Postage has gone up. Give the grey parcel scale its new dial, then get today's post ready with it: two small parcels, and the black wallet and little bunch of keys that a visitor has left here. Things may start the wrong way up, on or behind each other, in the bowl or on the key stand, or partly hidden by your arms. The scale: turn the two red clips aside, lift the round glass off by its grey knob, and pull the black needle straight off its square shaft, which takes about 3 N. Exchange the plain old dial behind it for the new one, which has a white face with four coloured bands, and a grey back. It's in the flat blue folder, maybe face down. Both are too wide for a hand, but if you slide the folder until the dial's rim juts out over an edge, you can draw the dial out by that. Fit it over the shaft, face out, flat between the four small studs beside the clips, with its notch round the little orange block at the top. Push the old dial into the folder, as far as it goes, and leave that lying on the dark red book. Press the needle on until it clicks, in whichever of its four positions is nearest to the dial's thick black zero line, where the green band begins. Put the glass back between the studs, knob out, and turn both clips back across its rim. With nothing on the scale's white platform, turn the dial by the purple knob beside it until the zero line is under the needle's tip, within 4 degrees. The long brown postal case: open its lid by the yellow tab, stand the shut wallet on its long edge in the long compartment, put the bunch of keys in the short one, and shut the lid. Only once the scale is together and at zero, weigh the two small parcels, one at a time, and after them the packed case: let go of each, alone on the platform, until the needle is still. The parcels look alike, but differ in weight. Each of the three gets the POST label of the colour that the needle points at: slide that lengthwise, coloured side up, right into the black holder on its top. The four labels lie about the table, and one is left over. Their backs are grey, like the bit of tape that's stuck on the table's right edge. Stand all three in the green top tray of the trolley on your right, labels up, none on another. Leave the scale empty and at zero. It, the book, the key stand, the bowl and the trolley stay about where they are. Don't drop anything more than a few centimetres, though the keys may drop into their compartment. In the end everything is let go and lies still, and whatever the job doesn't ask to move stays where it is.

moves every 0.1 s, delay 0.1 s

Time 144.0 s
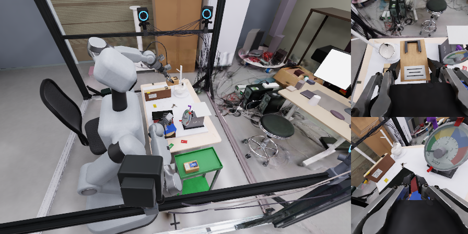C545 R489737488530547583574544449016e489724338 L491695557557580520531501405064e367606512

L548499450500516500490e539482513
L546502452500515501490
L548505451499515500490
L549505452499515499490e546497518
L549507455499514499490e553489511
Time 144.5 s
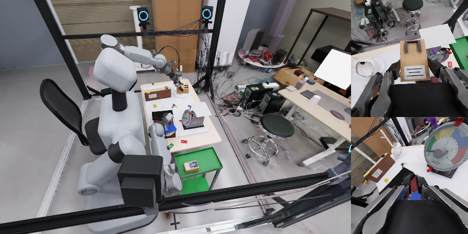C545 R489737488530547583574544449016e489724338 L513698532557582503505500400064e384606522

L548511456500514500490
L548514456499514499490
L550515455499514498490e562492502
L548519458500513497490e564490495
L545522461501512497490
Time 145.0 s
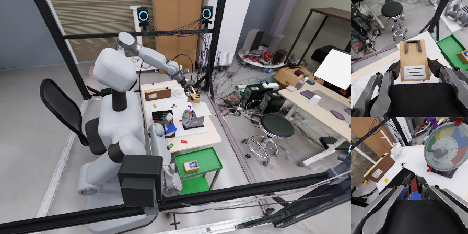C545 R489737488530547583574544449016e489724338 L535705510557582488481499402064e411603527

L533525471500509498490
L524524480500506498490
L514519491500503499490
L508514496
L506509500
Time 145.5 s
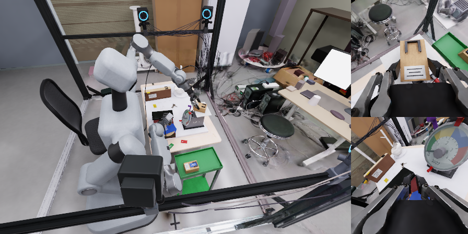C545 R489737488530547583574544449016e489724338 L548719497556581481468500405064e434604526

L505507500
L505502500500500499521
L505498500500500499521
L505496500500500498518
L505496499500500498506
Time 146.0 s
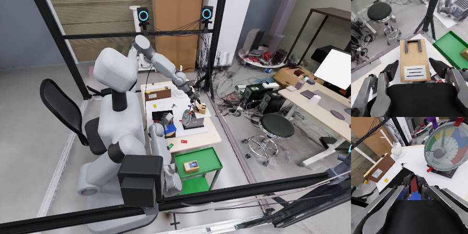C545 R489737488530547583574544449016e489724338 L548722497556581481468500405080e436606526

L504496499
L503496498
L503496498
L501485500
L498473502
L497464502
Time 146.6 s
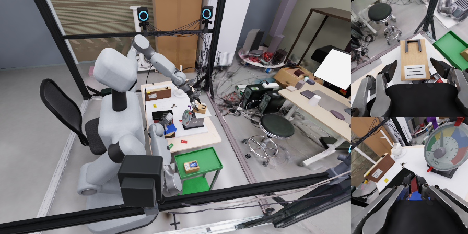C545 R489737488530547583574544449016e489724338 L548721497556581481468500405083e435605526

L496462502e473494501
L497468501e478495500
L499474500
L500486499
L503492499
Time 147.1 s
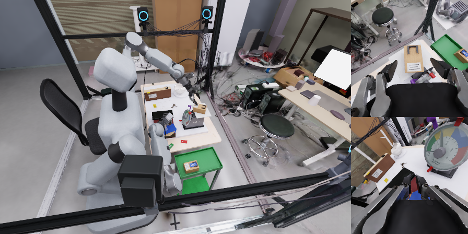C545 R489737488530547583574544449016e489724338 L545708499556581481468501405083e424601526

L502497499
L502496499
L503496499
L503496498
L503496498
L503496498
L503496498
L503496498
L503497499
L502498500
L501498500
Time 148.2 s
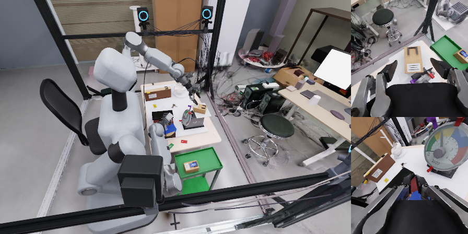C545 R489737488530547583574544449016e489724338 L545706498557580481468500405083e423602526

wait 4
L489506508501503501500
L478513515503506502500
L464522526504509504492
L456526529504511505492
L454528533504510505489
L454526533504511504494
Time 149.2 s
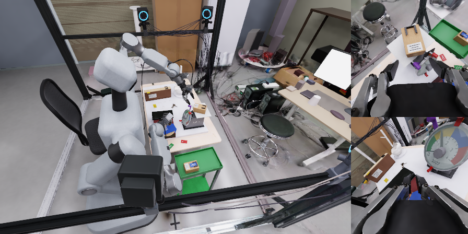C545 R489737488530547583574544449016e489724338 L532713506550584478455503411077e416604528

L454526534503511504491
L453527535504510504494
L453527535504510504491
L452526533504511505494
L452527535504511505491
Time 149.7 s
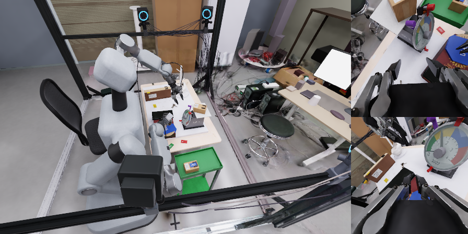C545 R489737488530547583574544449016e489724338 L506728523538589473434505425064e408606529

L453526535504511504494e492507503
L452527535504511504491e492509504
L453526534504511504494
L452526534504511505491
L451526534504511505494
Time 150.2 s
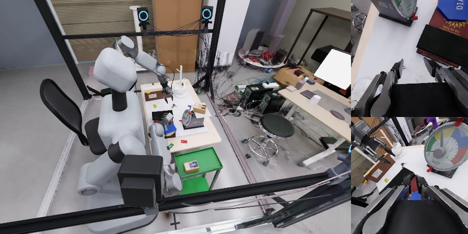C545 R489737488530547583574544449016e489724338 L483740538525593472419505442052e405609530

L450527533504511504493
L450527533504511504500
L450526533504510505500
L451525533505510505500
L457522530504510504500
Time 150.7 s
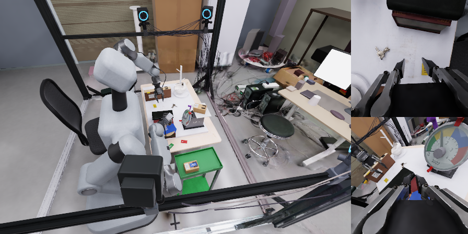C545 R489737488530547583574544449016e489724338 L459753554513596475408502461044e405613532

L462520525503508503500e492516506
L472515520502505502500e491514505
L480510514502504501500
L491504509
L497501504
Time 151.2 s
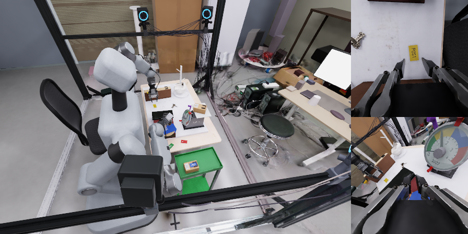C545 R489737488530547583574544449016e489724338 L444761563506597478404500473044e403619535

hold
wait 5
L498510500500498500500
L498519500500497500500
L498519499
L500513499
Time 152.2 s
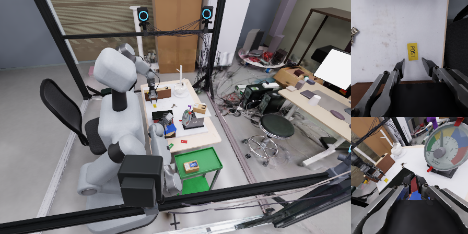C545 R489737488530547583574544449016e489724338 L443765563507597478404500471044e402622536

L501508500
L500507499
L501503500500499500460e495506501
L500501501500499500460e495504501
L499501500500500500467
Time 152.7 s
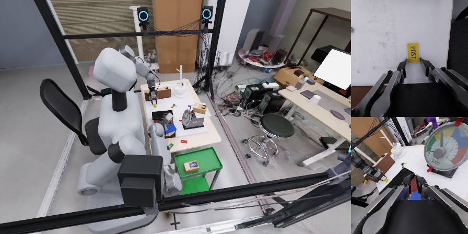C545 R489737488530547583574544449016e489724338 L444768563507597478405500470031e401626537

L499501500500500501472
L499501500500500501472
L499501500500500500472
hold
hold
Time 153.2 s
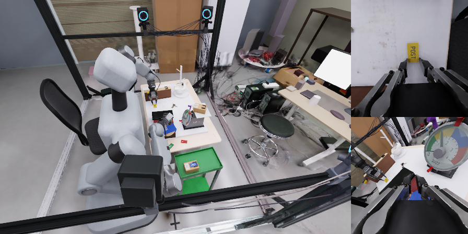C545 R489737488530547583574544449016e489724338 L444768563507597478404500471029e400625537

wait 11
L500487499
L502472498500498500490
L516458490500494499490
L527453480500492499490
L534452472500491500490
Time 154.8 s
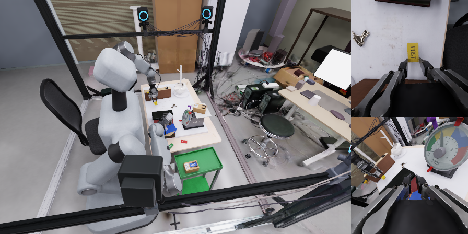C545 R489737488530547583574544449016e489724338 L448757561509597479407501464029e402616533

L536453471500490500490
L539456469500490499490
L540458469501490500490
L543460468500490500490
L545461467500489500490
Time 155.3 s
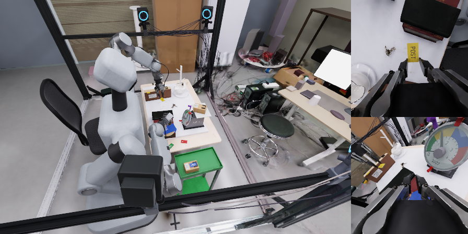C545 R489737488530547583574544449016e489724338 L466735548513597482416501446029e404600524

L545465467501489501490
L546467466501490501490
L547471465500489501490e513492495
L548473465501489502490e517495497
L551476464501489501490
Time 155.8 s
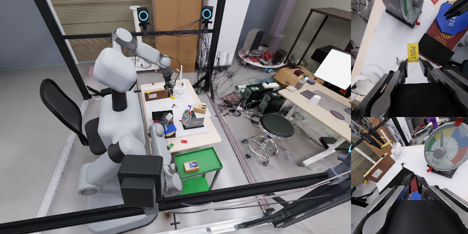C545 R489737488530547583574544449016e489724338 L489718532514598486431500428029e409592518

L553479464501489501490
L552485464501489502490
L554488465501489501490e553483477
L554493465501488501490e558483470
L552498468502488502490
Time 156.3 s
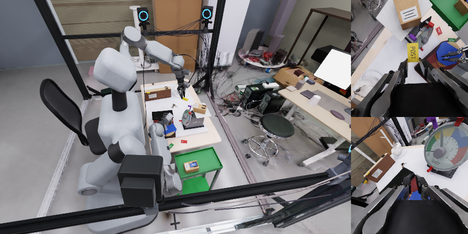C545 R489737488530547583574544449016e489724338 L516709514516598490450499413029e427588512

L546504471502490502490
L542507473501491501490e549497469
L531507480501493501490e542494466
L521507489502496501490
L509505497
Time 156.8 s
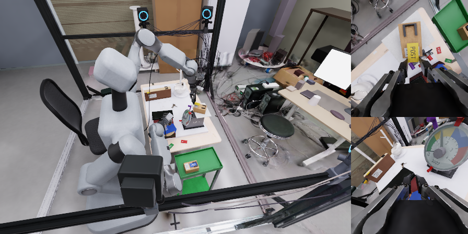C545 R489737488530547583574544449016e489724338 L536711501515599493465499407029e449585500

L503502498e507499491
Le504497492
hold
hold
hold
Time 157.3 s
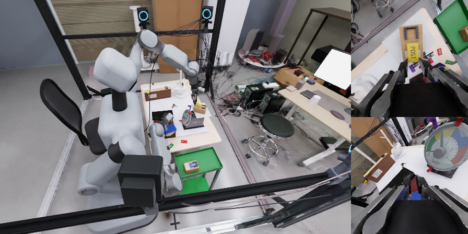C545 R489737488530547583574544449016e489724338 L538712501515599495466500406029e453585496

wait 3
L501506500500499500490
L503511499500498500490
L505511498e518499480
L508506497e519497474
L509502500
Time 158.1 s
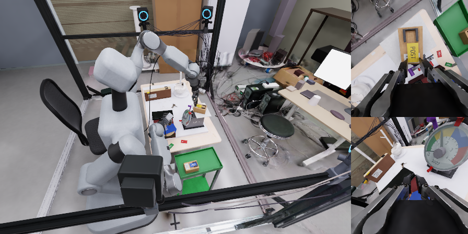C545 R489737488530547583574544449016e489724338 L540715499515599494468499405029e457585493

L509502500
L506501499
L502501498e504499493
Le503499493
hold
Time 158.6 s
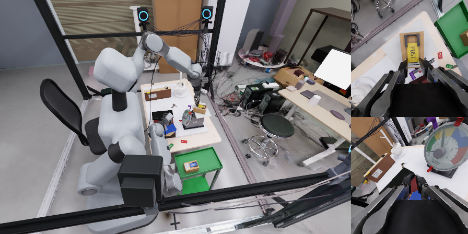C545 R489737488530547583574544449016e489724338 L543715499515599495468500405029e461585488

hold
hold
hold
hold
hold
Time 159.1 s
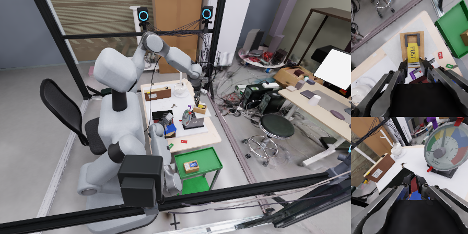C545 R489737488530547583574544449016e489724338 L543715499515599495468500405029e461585487

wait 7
L505500499500500498509
L510501497499499497500
L512502496499499496500
L514502495499500495500
L509500497
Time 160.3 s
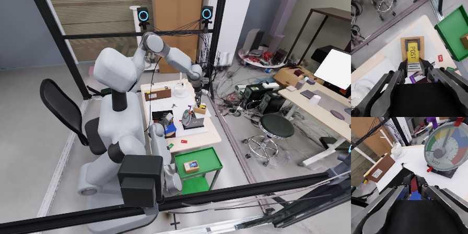C545 R489737488530547583574544449016e489724338 L546716498519598494469500405029e462585488

L502500499
hold
hold
hold
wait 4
L501499500500500500514
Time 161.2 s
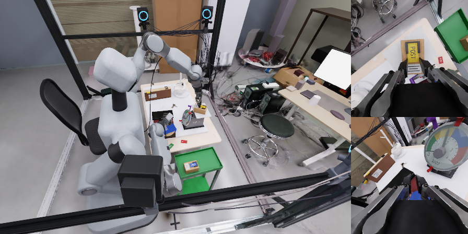C545 R489737488530547583574544449016e489724338 L547716497521598494469500405029e462586488

L501500500500500500512
L501500500500500500509
hold
hold
hold
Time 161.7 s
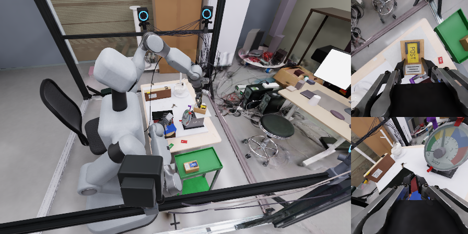C545 R489737488530547583574544449016e489724338 L548716497521598493469500405041e462586488

hold
L500496500500500500521
L500491500500500500521
L501492500497500493526
L502496501495501486515
L496502500492501480516
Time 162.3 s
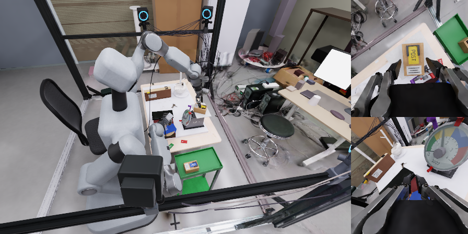C545 R489737488530547583574544449016e489724338 L549713497525596492468501405064e460585489

L496504499490501475510
L492513498492500481509
L491521498494500488505
L495521497497501495500
L495521500
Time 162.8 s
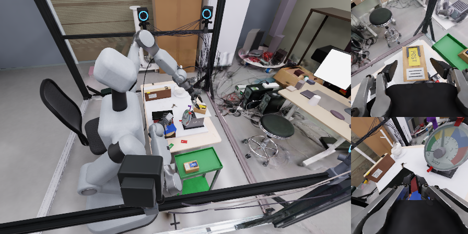C545 R489737488530547583574544449016e489724338 L549717497557580480466500406083e446589507

L499511499500500500460e503507506
L500503500500500500460e499504505
L500500500500500500460
L500500500500500500460
L500500500500500500460
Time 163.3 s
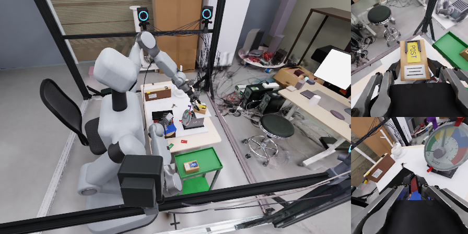C545 R489737488530547583574544449016e489724338 L549721497557580479466500406064e447592510

L500500500500500500460
hold
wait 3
L500488500
L500476500
L504471481500505499490
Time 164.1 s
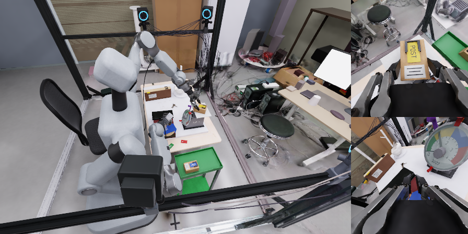C545 R489737488530547583574544449016e489724338 L548720497556580479466500406064e447591510

L507474463500509499490
L508483445500514499490e503496493
L509490439500516499490e510501495
L509498435499517500490
L508503436500517500490
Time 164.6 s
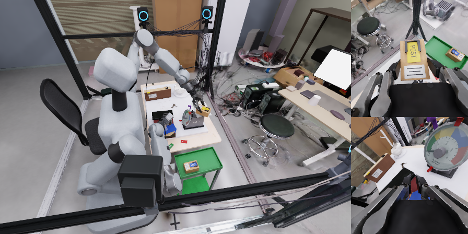C545 R489737488530547583574544449016e489724338 L551711476552580469448500415064e447588505

L509510439500517500490
L509516440500517500490e533515493
L508524444500516500490e536522494
L508528445499516500490
L506536449499516500490
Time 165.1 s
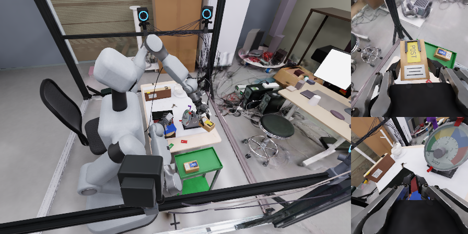C545 R489737488530547583574544449016e489724338 L555718447540580455425500433064e463595500

L506540453500515500490
L504545457500513500490e538540493
L504545457500513500490e535546497
L503547459499512500490
L504547459498513500490
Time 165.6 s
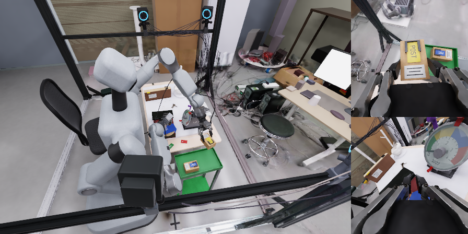C545 R489737488530547583574544449016e489724338 L557740425528580447411501454064e482612494

L502548461498512500490e529553489
L504548462499511500490e524558492
L503542465498509500490
L503537469498508500490
L503531484499504500490e507540499
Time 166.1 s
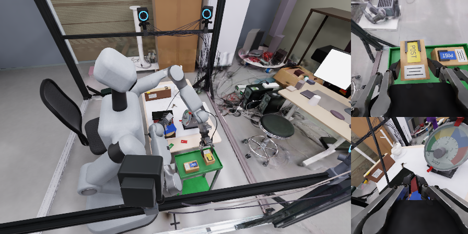C545 R489737488530547583574544449016e489724338 L557762407516579441404500473064e495636488

L503527494e501537509
L503517498
L502510498
L502503499499500499514
L501500498499500499514e498506505
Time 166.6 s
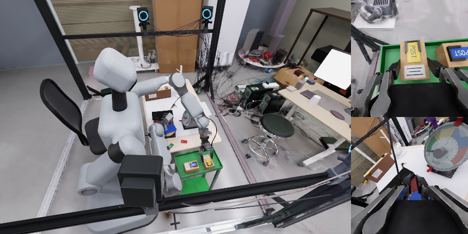C545 R489737488530547583574544449016e489724338 L558773404515579440403500475064e496648488

L501500498500500500513e498505505
L500500499500500500505
hold
hold
hold
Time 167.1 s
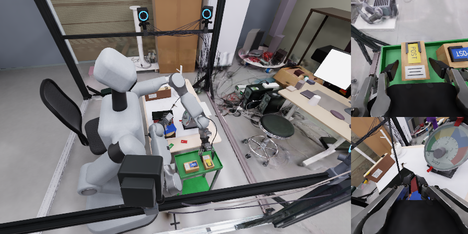C545 R489737488530547583574544449016e490723339 L558773404515579440403500475077e495649490

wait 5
R492510504497493490495 L499487504
R484521507494486481495 L498474507
R478531507491482477493 L493459515500497501500
R478533507490481475495 L487452519500495503500e477471536
R482526506492485480500 L479450526501491503492e468469544
R487520504495489485500e509493508 L474449527500489503492
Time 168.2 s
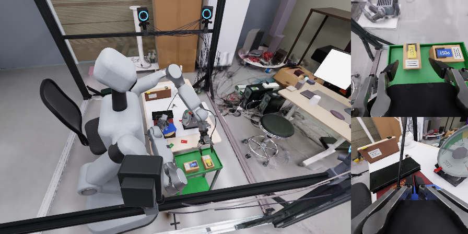C545 R481746491525547585593513465007e496718341 L556760411516580442404499472077e491640498

R494510502498494492500e503498503 L468451528500489504488
R497505500 L468453532501488504492
L467456536501488503490
L466458537501488503493
L466462539501487502490
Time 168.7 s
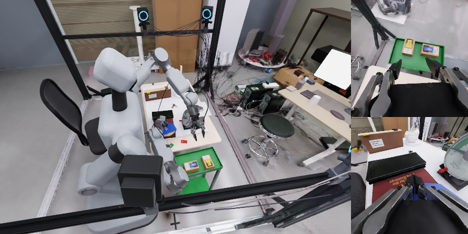C545 R478751492523547585597500474006e498717343 L543736428524582448413494451062e469623518

L466463540501487501493
L464467542501486502490
L465469542501486501493
L464472544501486500490
L464474545500485500493e419511514
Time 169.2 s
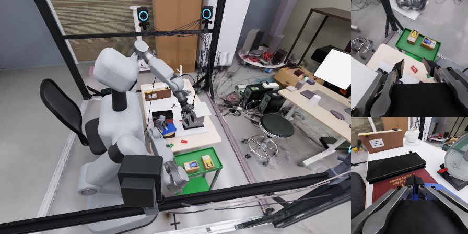C545 R478751492523547585597500474006e498717343 L524717452535584459430494429047e431618533

L464477545500485499490e418511505
L464480548501485499493
L463483548501484499490
L461484552500482498493e423466462
L457487557500481498490e426444442
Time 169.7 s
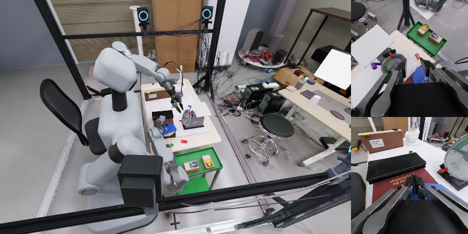C545 R478751492523547585597500474006e498717343 L508708475545584470450496414033e394619531

L454490565501479498493e433437428
L454496564501478498490
L457501556501480498493
L458504552500481498490e471479450
L459505553500481498493e479482455
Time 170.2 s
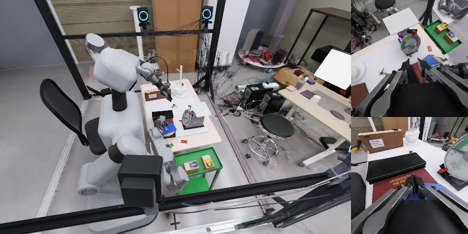C545 R478751492523547585597500474006e498717343 L488705503557582488480499402019e368598504

L458510553501480498491
L459512553501480497494
L458516552501480497494
L457518552501479497500
L457522550501479496493
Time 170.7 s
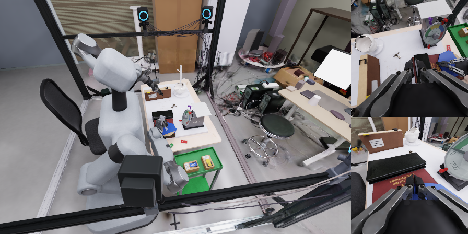C545 R478751492523547585597500474006e498717343 L469710528562578509513501401006e360594489

L457525549501480496500
L458529547501480497500e499506509
L459531545501480496500e501509515
L458536541501480496500
L457538541501480497500
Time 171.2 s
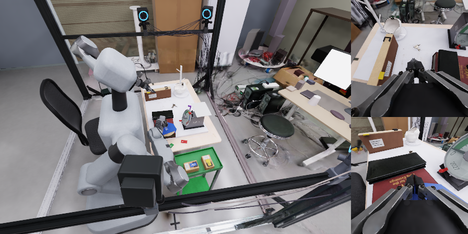C545 R478751492523547585597500474006e498717343 L450722552561572533546502411000e357599492

L460540538501480496500
L461541537502481496500
L468541528501485497500
L474538523501489498500e506526529
L485529515501494499500e508519523
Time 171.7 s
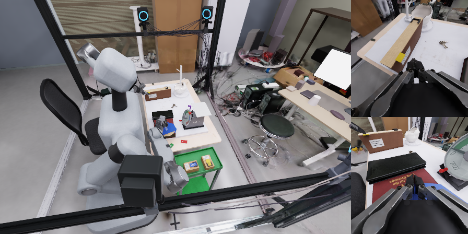C545 R478751492523547585597500474006e498717343 L433741569553566553571500429000e356612504

L491523509
L496511505
L497504503
L498500502
L498500502
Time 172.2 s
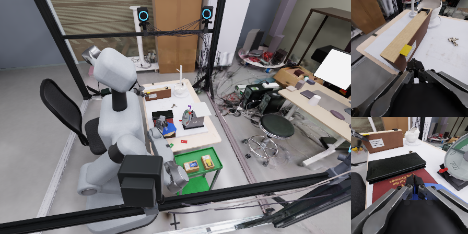C545 R478751492523547585597500474006e499717344 L431748572551566555573500432000e358617511

L498500501
L498500501
L498500501
L498500501
L498500501
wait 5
R504502507
R508505514499500501500
R512506518
R514505518
R511504516
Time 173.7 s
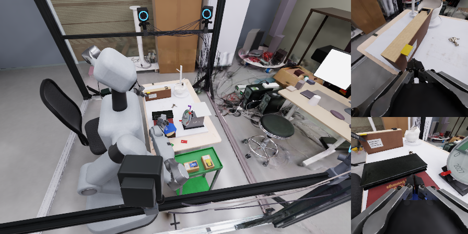C545 R480752497522548585597500475006e499717348 L430748573551566555573500432000e358617511

R509503515
R507501515
R507501514
R508501514
R508501515
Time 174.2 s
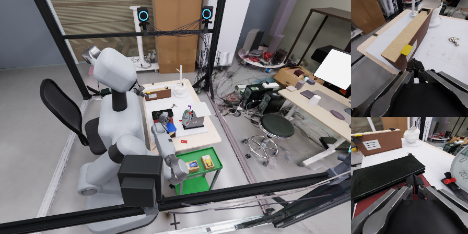C545 R483753505522548585597500475006e499717354 L430748573551566555573500432000e358617511

R508501515
R507501514
R507502514
R507502514
R505502508
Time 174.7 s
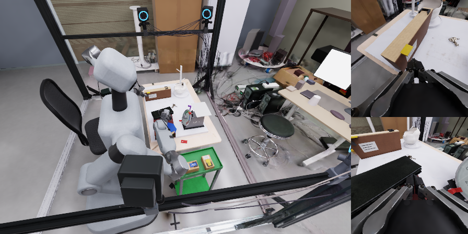C545 R486753512522548585597500475005e499716360 L430748573551566555573500432000e358617511

R504502503
R502501500
hold
hold
R501497491500502502500 L497499510
R501494482501503504500 L493498519501499501500
